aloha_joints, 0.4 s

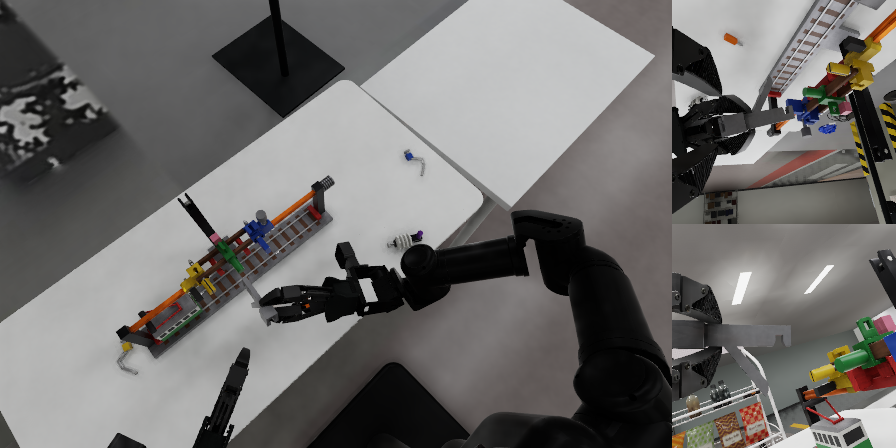R joints 148 -129 -106 -94 -156 21 35, 455 -8 243, 54 82 20, -24 37 -90, 21. L joints -88 80 -120 -135 144 -1 1, 404 81 280, 51 -77 -38, -1 -44 90, 43. Camera 242 6 1053, 28 -27 -92, -69 -72 0
[-1.528, 1.405, -2.102, -2.352, 2.522, -0.024, 0.009, 0.50, 2.583, -2.249, -1.847, -1.647, -2.715, 0.370, 0.619, 0.25]

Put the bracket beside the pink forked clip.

[-1.464, 1.310, -2.094, -2.440, 2.759, -0.260, -0.003, 0.51, 2.583, -2.250, -1.846, -1.647, -2.715, 0.371, 0.619, 0.00]
